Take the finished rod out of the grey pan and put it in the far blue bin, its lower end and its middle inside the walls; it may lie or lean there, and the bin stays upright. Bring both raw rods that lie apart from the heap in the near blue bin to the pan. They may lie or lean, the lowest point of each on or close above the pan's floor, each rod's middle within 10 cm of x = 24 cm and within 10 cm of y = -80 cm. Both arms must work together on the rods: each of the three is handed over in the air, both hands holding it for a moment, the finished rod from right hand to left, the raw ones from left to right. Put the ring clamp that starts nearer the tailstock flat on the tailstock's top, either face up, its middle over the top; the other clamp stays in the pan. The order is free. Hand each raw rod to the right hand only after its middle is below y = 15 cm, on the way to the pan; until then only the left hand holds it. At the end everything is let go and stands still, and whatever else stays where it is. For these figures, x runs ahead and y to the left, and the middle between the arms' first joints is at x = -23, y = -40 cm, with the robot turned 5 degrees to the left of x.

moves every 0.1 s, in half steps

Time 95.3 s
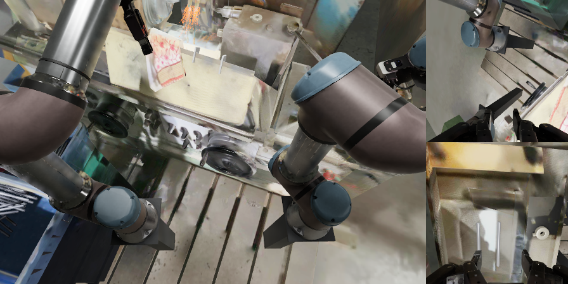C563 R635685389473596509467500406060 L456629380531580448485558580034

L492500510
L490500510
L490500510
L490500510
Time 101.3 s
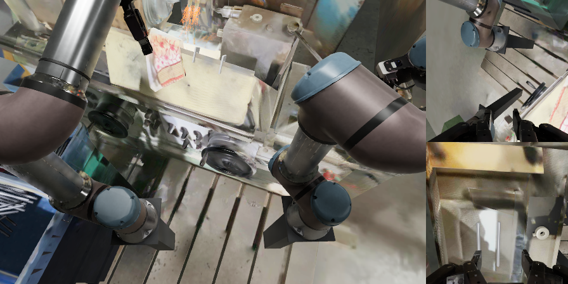C563 R635685389473596509467500406060 L456629380531580448485558580034

L492502510
L490500510
L490500510
L490500510
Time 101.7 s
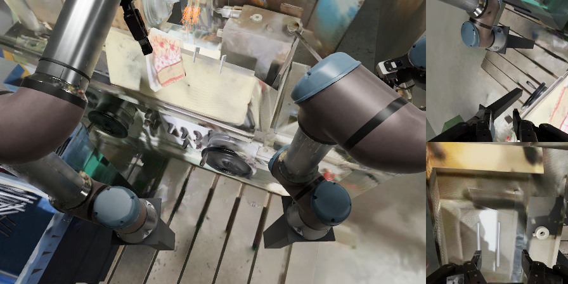C563 R635685389473596509467500406060 L456629380531580448486558580034

L492502510
L492502510
L490500510
L490500510
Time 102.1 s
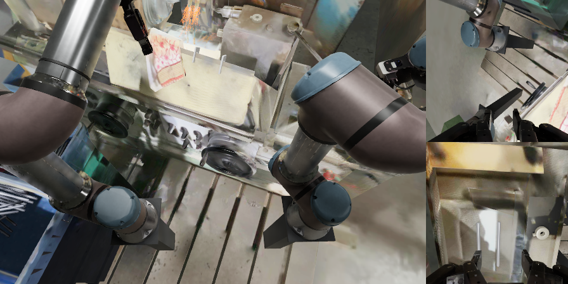C563 R635685389473596509467500406060 L456629380531580448486558580034

L490500510
L492502510
L492502510
L490500510
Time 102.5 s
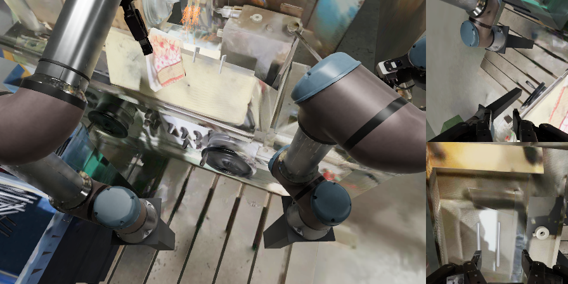C563 R635685389473596509467500406060 L456629380531580448485558580034

L490500510
L490500510
L492502510
L492502510
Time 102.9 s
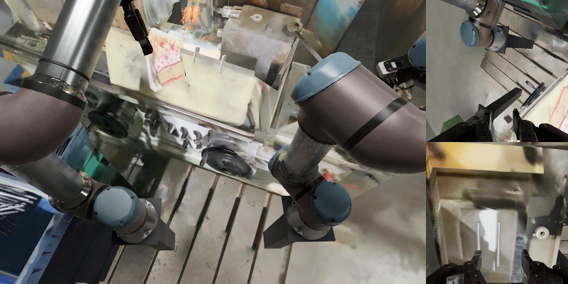C563 R635685389473596509467500406060 L456629380531580448485558580034

L490500510
L490500510
L490500510
L492502510
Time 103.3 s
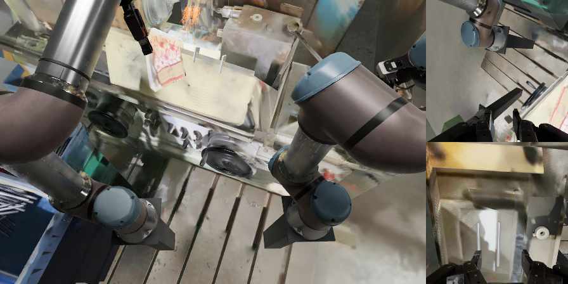C563 R635685389473596509467500406060 L456629380531580448485558580034

L492502510
L490500510
L490500510
L490502510
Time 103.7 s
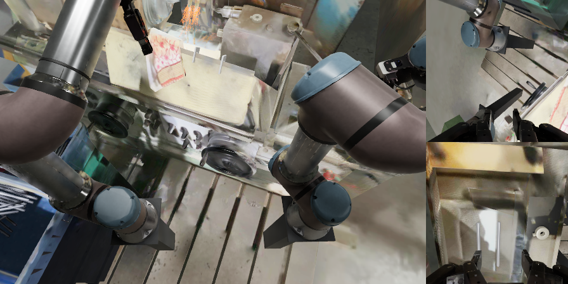C563 R635685389473596509467500406060 L456629380531580448486558580034

L492502510
L492502510
L490500510
L490500510
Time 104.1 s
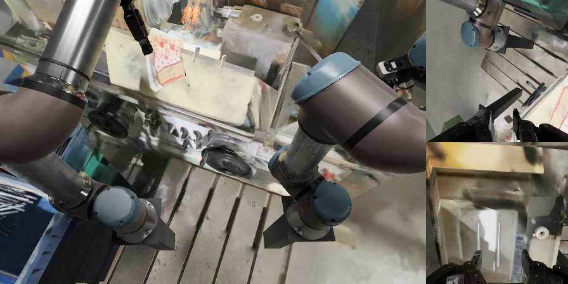C563 R635685389473596509467500406060 L456629380531580448486558580034

L490500510
L492502510
L492502510
L490500510
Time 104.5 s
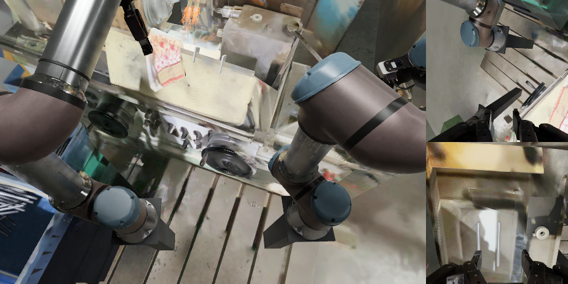C563 R635685389473596509467500406060 L456629380531580448485558580034

L490500510
L490500510
L492502510
L492502510
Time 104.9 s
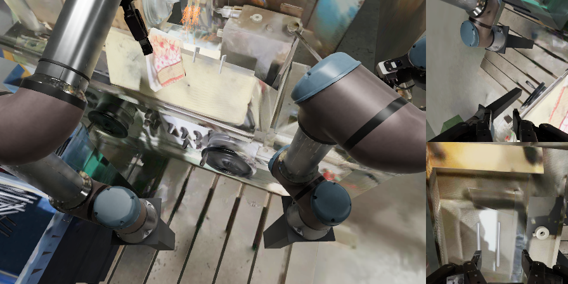C563 R635685389473596509467500406060 L456629380531580448485558580034

L490500510
L490500510
L490502510
L492502510
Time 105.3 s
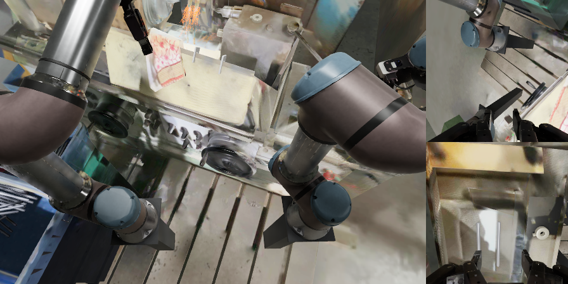C563 R635685389473596509467500406060 L456629380531580448485558580034

L492502510
L490500510
L490500510
L490500510
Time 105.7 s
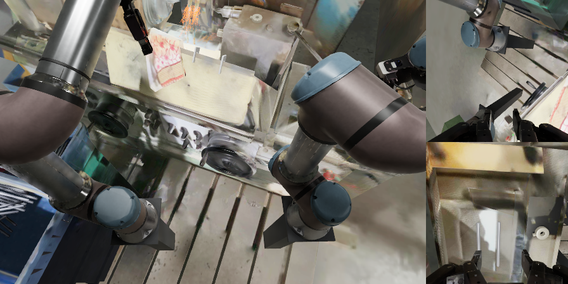C563 R635685389473596509467500406060 L456629380531580448486558580034

L492502510
L490502510
L490500510
L474504503500500500509
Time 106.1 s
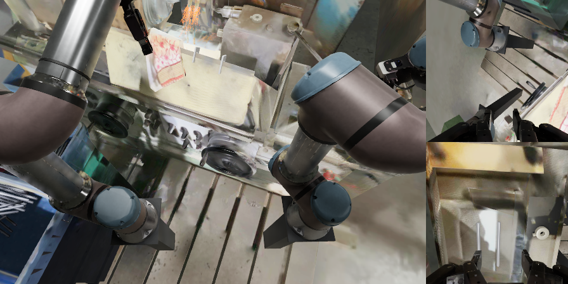C563 R635685389473596509467500406060 L456629380531580448486558580034

L460508496500498502509
L439512487500498502520
L419514478500498502520
L500500500500500500515
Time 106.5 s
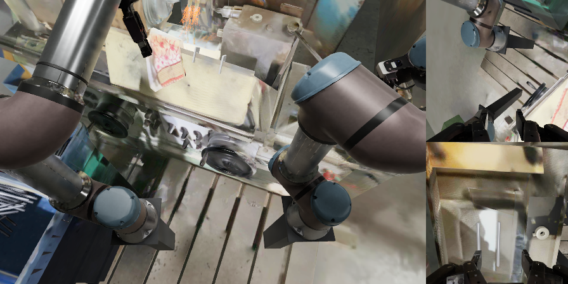C563 R635685389473596509467500406060 L455629379531580449485558580046

L500500500500500500511
L516498501
L520498503
L512500503
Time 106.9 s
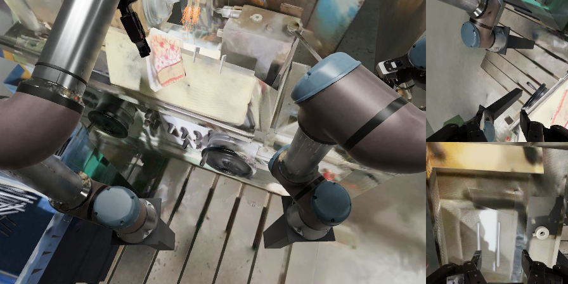C563 R635685389473596509467500406060 L455629378531580448485558580054

L506500502
L504500502
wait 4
L512516495
L523534487
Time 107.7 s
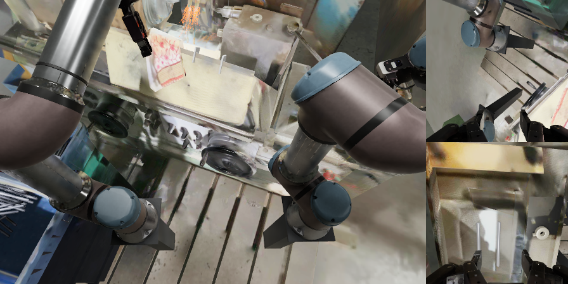C563 R635685389473596509467500406060 L456630379531580449485558580054

L535550478
L545560470
L545562470
L545560470
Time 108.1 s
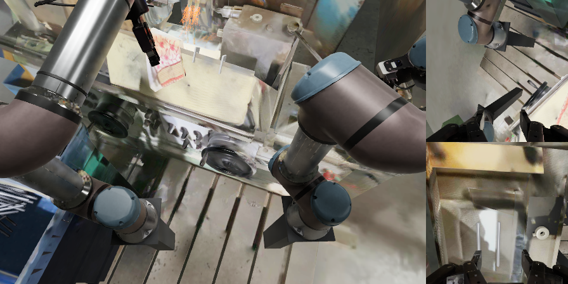C563 R635685389473596509467500406060 L461636376531580449485558580054

L533544476
L521530483
L512516489
L504508494
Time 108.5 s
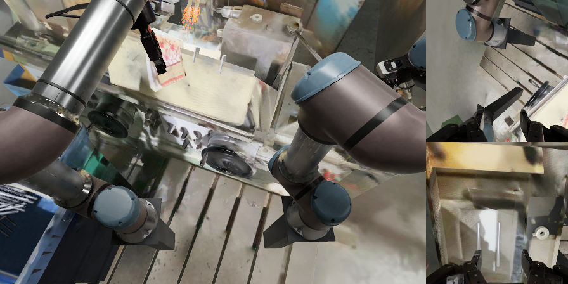C563 R635685389473596509467500406060 L464640374531580449485558580054

L502504496
hold
hold
hold
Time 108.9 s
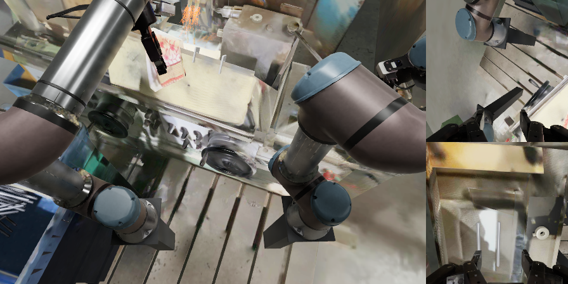C563 R635685389473596509467500406060 L464640374531580449485558580054

hold
hold
hold
hold
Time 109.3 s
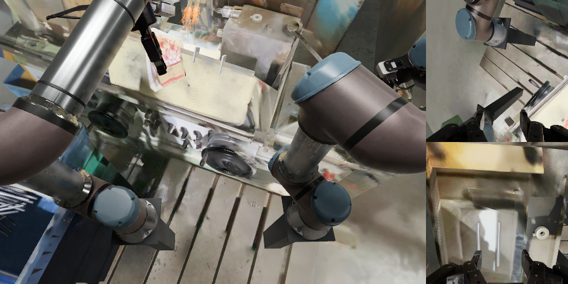C563 R635685389473596509467500406060 L464641373531580448485558580054

hold
hold
hold
hold
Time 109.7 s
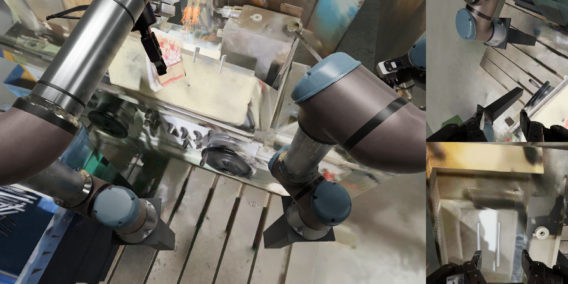C563 R635685389473596509467500406060 L464641373531580448485558580054

done
